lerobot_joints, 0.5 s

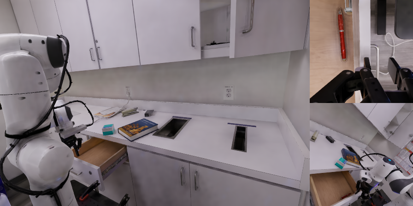R joints -1 6 52 -147 -16 142 -23, 261 320 -8, -1 -16 -99, -100 7 0, 32. Camera -167 -535 492, 83 49 -27, 48 -87 -10
{"j1.pos": -0.7, "j2.pos": 6.1, "j3.pos": 52.2, "j4.pos": -147.1, "j5.pos": -15.7, "j6.pos": 142.0, "j7.pos": -22.6, "grip.pos": 37}

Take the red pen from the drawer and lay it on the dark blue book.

{"j1.pos": -11.3, "j2.pos": 20.6, "j3.pos": 46.1, "j4.pos": -135.8, "j5.pos": -6.3, "j6.pos": 134.8, "j7.pos": -51.7, "grip.pos": 36}
